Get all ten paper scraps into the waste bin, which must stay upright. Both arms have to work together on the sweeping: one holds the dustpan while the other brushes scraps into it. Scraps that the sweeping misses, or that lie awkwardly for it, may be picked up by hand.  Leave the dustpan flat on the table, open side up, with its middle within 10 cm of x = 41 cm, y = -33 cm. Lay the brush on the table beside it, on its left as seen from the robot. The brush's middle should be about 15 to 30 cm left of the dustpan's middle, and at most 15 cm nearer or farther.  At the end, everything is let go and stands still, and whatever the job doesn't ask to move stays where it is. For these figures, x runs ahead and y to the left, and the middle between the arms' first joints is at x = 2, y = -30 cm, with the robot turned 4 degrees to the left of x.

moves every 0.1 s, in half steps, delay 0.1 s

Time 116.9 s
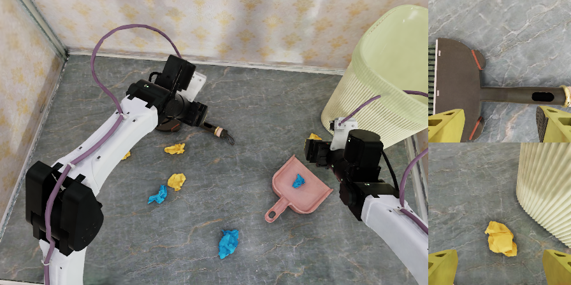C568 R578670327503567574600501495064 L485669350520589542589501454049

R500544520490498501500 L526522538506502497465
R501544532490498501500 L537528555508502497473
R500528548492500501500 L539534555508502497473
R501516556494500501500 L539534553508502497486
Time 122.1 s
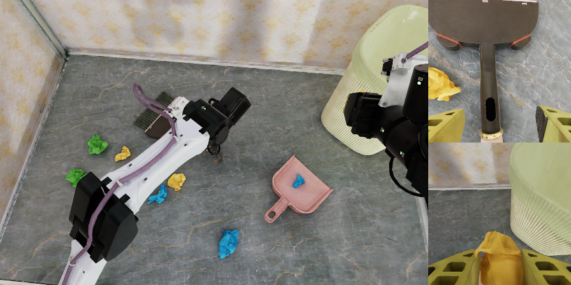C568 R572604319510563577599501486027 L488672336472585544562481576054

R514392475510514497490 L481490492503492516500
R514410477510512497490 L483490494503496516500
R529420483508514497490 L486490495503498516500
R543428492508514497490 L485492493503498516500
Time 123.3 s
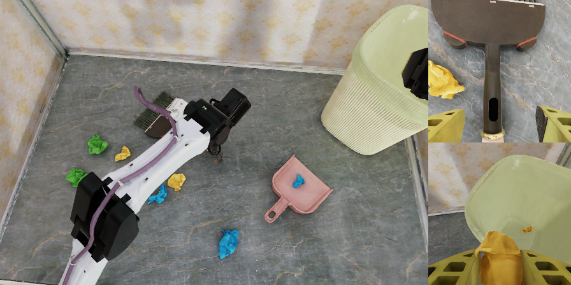C568 R591589328521559578597501474026 L488672336471585544560480578054

R540498542516500499490 L485492493503500516500
R532492539516498497490 L485492493503500516500
R523482536518498496490 L485494493501500516500
R523480532518498496490 L487496495501498512500
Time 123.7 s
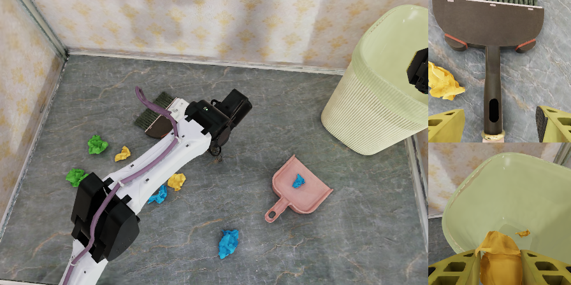C568 R598595333522559578596501473026 L487671335468583545561482577054

R525482530516500497490 L490498497501498508500
R520482524514498497490 L492498501
R516480521514498497490 L494500503
R512478517514498497490 L496500500
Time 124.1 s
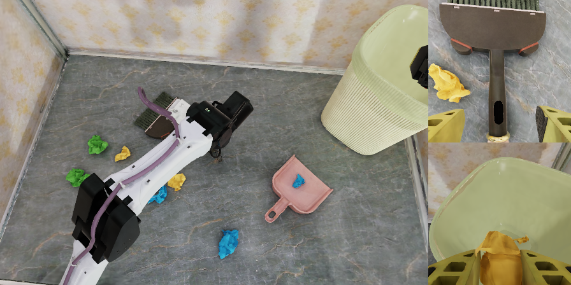C568 R602597337522558579596501473026 L486671335466583545561483577054

R512478517514500497490 L496500500
R512480517512500497490
R514482517512500497490
R511480513512500497490 L496500500
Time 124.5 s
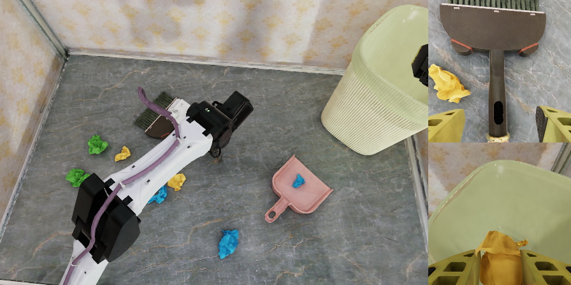C568 R603598339522557579596501473026 L486671335466582545561483577054

R505474510512500497490
R501472506512500497490
R500472504512500497490
R500472504512500497490
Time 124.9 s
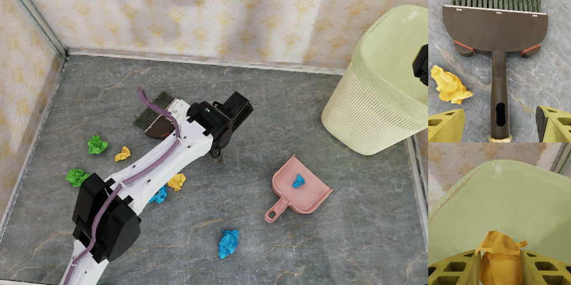C568 R604599339522556580596502472026 L485671335465582545561484578054

R500472504510500497490
R500468502512500497490
R500466502512500497490
R500466502512500497490
R500466502512500497490
R500466502512500497490
R500468502512500497490
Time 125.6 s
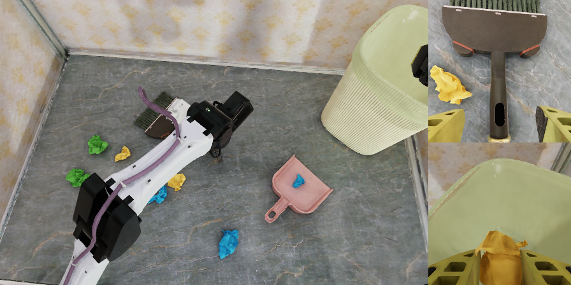C568 R604599339522556580596502472026 L486671335465582545561483578054

R500468502510500497490
R498472500508500497490
R498474498508500499490
R498474498508500499490
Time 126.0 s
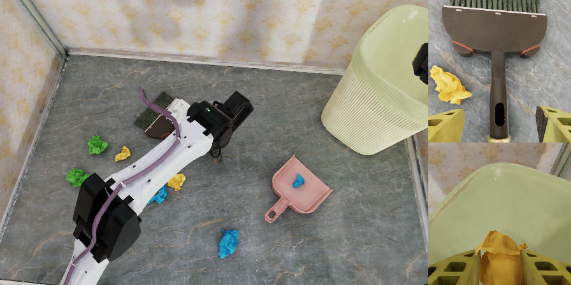C568 R604598340522555580596502472026 L486671335465582545561483578054

R498476498508500499490
R498476498508500499490
R498476498506500499490
R498476496506500499490
R498476496506500499490
R498478496506500499490
R498478496506500499490
R498478496506500499490
R498478496506500499490
R498478496506500499490
R511486507506500499490 L498512502498498500500
R522494516506500499490 L496526504496498502500
R535504527508502497490 L492544505494496505490
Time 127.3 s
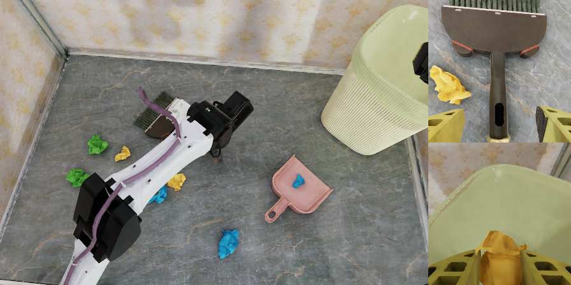C568 R605598340522554581596502473026 L486671335465582545561484578054

R542514536506502497490 L489556507491494507490
R533518535 L493556509491494507494
R527518532 L497550510491496507500
R514504521 L492538505492496505500
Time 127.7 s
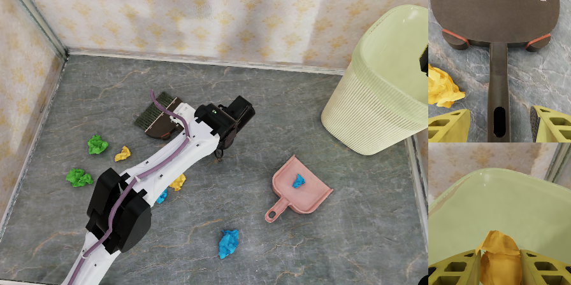C568 R611602344523554581596502471025 L487681336461583541560489579045

R507490513506498497490 L488528501494496505500
R503484508508498497490 L488522497
R503486508506500497490 L488522499
R503490506504500498528 L488526499
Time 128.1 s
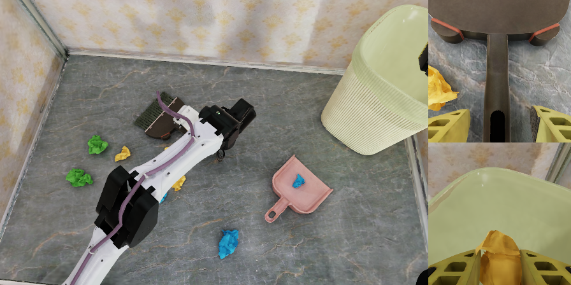C568 R611601346523553582596502472025 L487684336460583540560491579045

R502494504502500500528 L488532499
R502494504502500500524 L488530499
R502494504 L492524503
R502494504 L495518507
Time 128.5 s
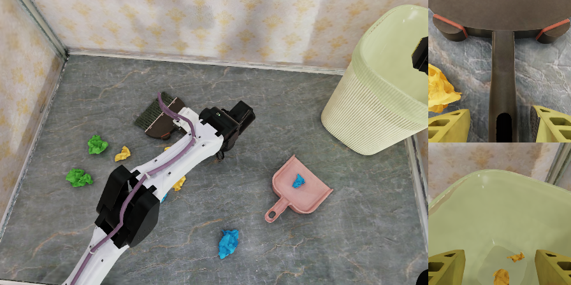C568 R611601346523553582596502472052 L486686336459583538560493580045

R502494504 L495516507
R485478487502504500500 L495514507502498498460
R469468471500506502500 L495514507502498498460
R451458452498510504500 L494514505502498498476
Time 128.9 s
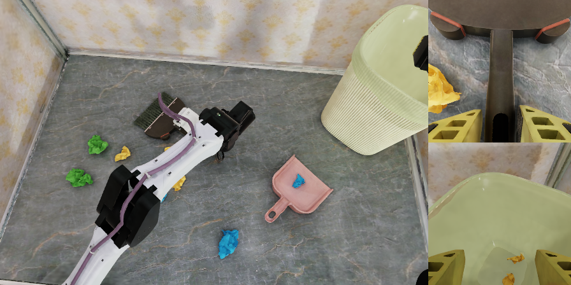C568 R611600346523552582596503472052 L486686336459582539560493580023

R438446433499514506500 L494514505502498498478
R434432416501516506500 L494514505502498498478
R455432422502516504500 L494514505500498498478
R462458417503520506500 L494514505
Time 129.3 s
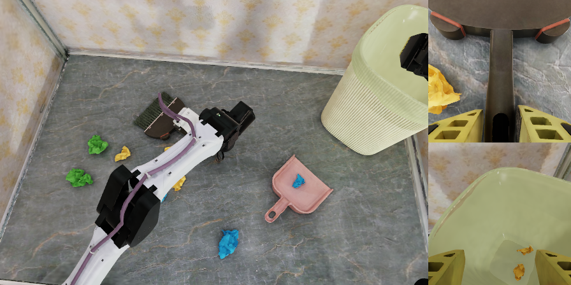C568 R600595340522553582596505471052 L486686336459582539560493580023

R458490417499524506500 L494514505
R448520412493524509500 L494514505
R460518433495520507500 L494514505
R472528438497522506500 L494500501
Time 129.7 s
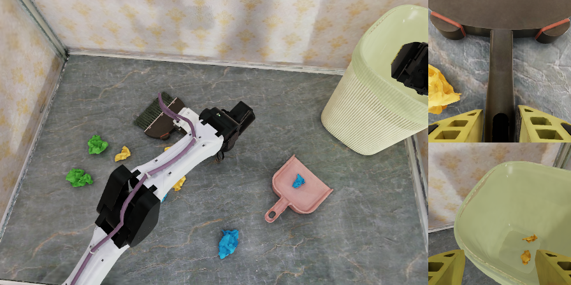C568 R590594331524554581594508467052 L486686336459582539560493580023

R476542436498524504500 L489484495
R469556431498524504500 L489470493
R473530446502520504500 L489468493
R479522452508522503500 L483444486
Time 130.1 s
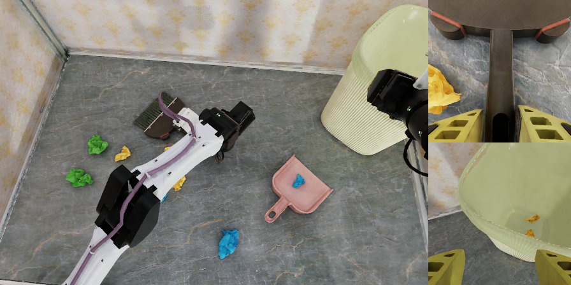C568 R584604323527559576592508461052 L486686336459582539560493580023

R481530452508524503500 L474420478500498496490
R475552442504524504500 L467396473497498494490
R479536452506520503500 L474396478499500494490
R486534453508522503500 L464392477499500488490
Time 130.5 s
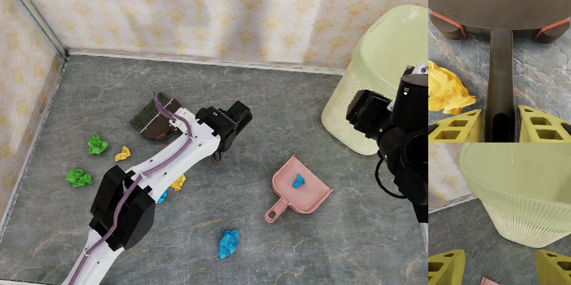C568 R578612318529560574590510457052 L483680334459583538559493580023

R485538451508522503500 L451400468495502486490
R477550444506522503500 L438402464489504485490
R486538453506520501500 L456412476493504487490
R488538453506522501500 L454416476492506483490
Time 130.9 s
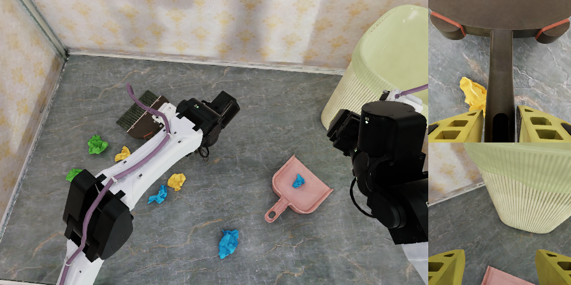C568 R572620312530561573587513453052 L475670331462586535557492582023

R487542451506524501500 L447426465488510483490
R479556442504524502500 L436426458484510479490
R489544451504522502500 L451428472492508481490
R493544450506522501500 L451430474494508478490
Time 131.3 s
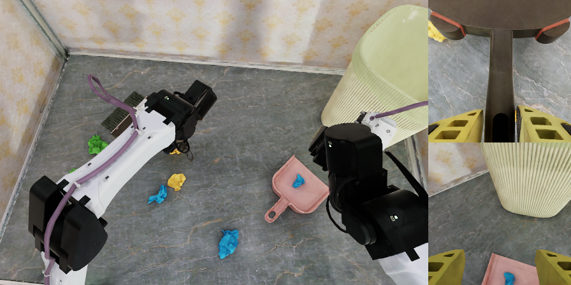C568 R566629307532562571585514449052 L465664328468590529556494582023

R493544448506524501500 L447440465490512479490
R485556441506524499500 L438442458486512477490
R491544451504520500500 L455444468492512479490
R497546450504522500500 L451446468494512478490
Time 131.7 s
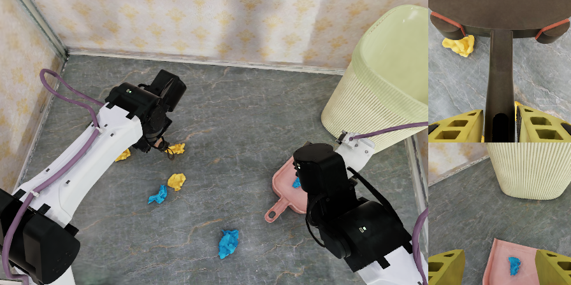C568 R560637302534563570582517445052 L455659325475594524556494583023

R495550448506524499500 L448454461490512479490
R488564441504524498500 L440458455488514475490
R495554448502520496500 L453458464492512479490
R500556452501522494500 L459464468492512477490
